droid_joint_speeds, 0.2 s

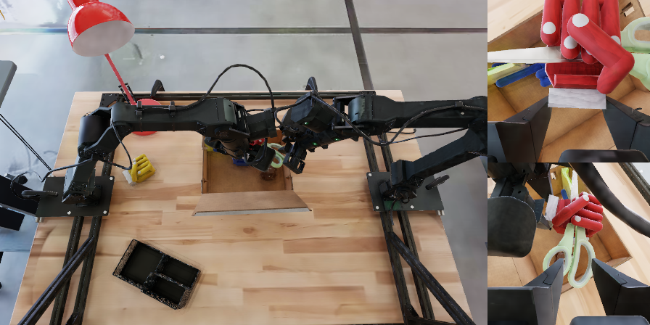R joints -10 79 63 -41 7 13, 83 -116 178, 20 51 -84, 91 -42 -3, 29. L joints 7 124 112 -65 -7 -52, 81 -8 125, 14 -20 -97, -51 -85 10, 48. Camera -253 8 834, 40 -2 -92, -2 -100 1

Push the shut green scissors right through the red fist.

[0.03, -0.08, -0.03, -0.05, 0.02, 0.03, 0.64, 0.00, 0.00, 0.00, 0.00, 0.00, 0.00, 0.93]
